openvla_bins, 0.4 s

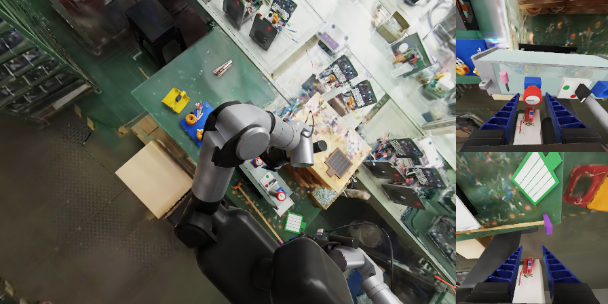R 328 456 908, -35 21 91, 51 86 0, 44. L 139 44 815, -28 20 94, 69 72 5, 58. Camera 1058, 16 -10 -98

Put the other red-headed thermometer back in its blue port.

121 99 104 126 127 144 110 128 128 128 128 128 128 143
